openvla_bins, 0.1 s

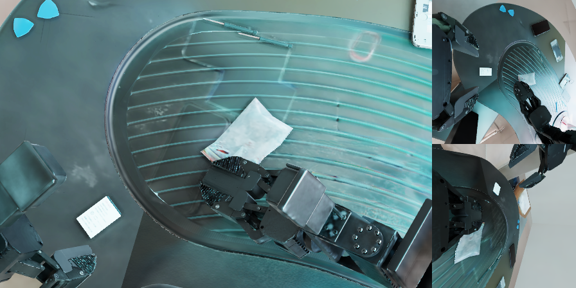R -1 46 828, -72 -29 63, 52 -83 20, 0. L -176 90 763, 35 -2 94, 62 76 -22, 82. Camera 838, -2 -26 -97

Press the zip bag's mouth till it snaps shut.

129 128 127 128 128 128 0 128 128 128 128 128 128 255
